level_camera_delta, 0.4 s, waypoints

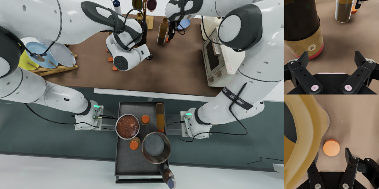R 227 663 734, -7 100 0, 8 1 100, 62. L 21 600 520, 34 61 71, 90 0 -43, 88. Camera 702, 0 95 32, 100 0 0

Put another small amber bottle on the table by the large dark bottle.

R531453403498520500514 L500500500500500500500
